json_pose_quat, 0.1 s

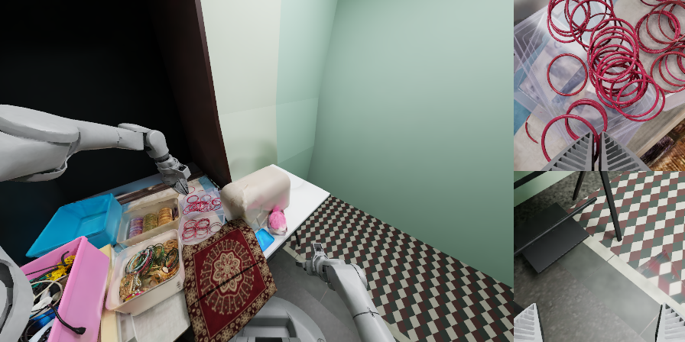R 430 -236 -200, 48 -2 -88, 0 -100 2, 119. L 631 431 128, 17 -5 -98, -94 29 -17, 6. Base. Camera 48 26 651, 84 2 -55, 1 -100 -2
{"right": {"position": [0.430, -0.236, -0.200], "rotation": [0.010, 0.969, 0.003, 0.249], "gripper": 0.119}, "left": {"position": [0.631, 0.431, 0.128], "rotation": [0.053, -0.593, 0.801, -0.069], "gripper": 0.006}, "base": [0.000, 0.000, 0.000]}

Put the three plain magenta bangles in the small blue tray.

{"right": {"position": [0.429, -0.236, -0.200]}, "left": {"position": [0.631, 0.434, 0.121], "rotation": [0.054, -0.595, 0.799, -0.068], "gripper": 0.002}}
